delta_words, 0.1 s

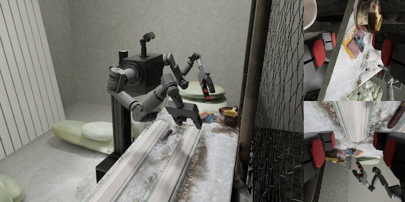R 244 733 1566, 30 71 64, -90 0 43, 106. L 496 738 2146, 14 58 -80, 5 -81 -58, 106. Base. Head 8 52. Camera 853, 0 34 94, 100 0 0

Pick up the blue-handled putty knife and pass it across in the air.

R right 0 L right 0 tipaway 0 B509504499 E500499
